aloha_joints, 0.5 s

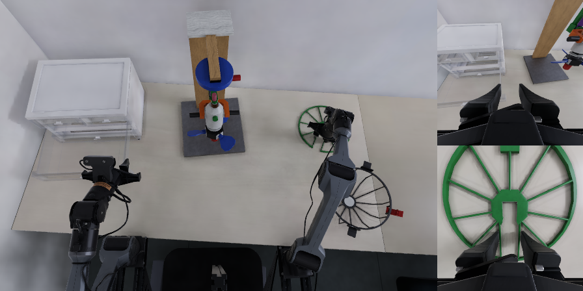R joints -23 143 -119 1 65 6, 494 -445 13, 9 -4 -100, -39 -92 0, 42. L joints -1 43 -42 -2 43 3, 242 303 282, 78 1 -63, 2 -100 0, 34. Camera -6 -3 1088, 37 0 -93, 6 -100 2
[-0.013, 0.750, -0.740, -0.040, 0.749, 0.053, 0.35, -0.410, 2.502, -2.083, 0.014, 1.140, 0.103, 0.43]

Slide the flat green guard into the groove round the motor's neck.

[-0.013, 0.750, -0.740, -0.040, 0.749, 0.053, 0.35, -0.403, 2.366, -1.914, 0.002, 1.016, 0.115, 0.00]
